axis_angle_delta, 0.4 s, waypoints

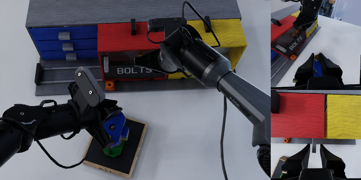R 410 -57 133, 41 3 -91, 7 -100 0, 27. L 268 66 168, 44 -69 -57, -84 -54 -1, 13. Camera -9 17 755, 48 0 -88, 1 -100 0

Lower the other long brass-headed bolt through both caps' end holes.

right gripper: 2.7
left position: -0.2 -0.3 -1.3; rotation: -0.45 0.08 -0.89 1.4; gripper: 0.0
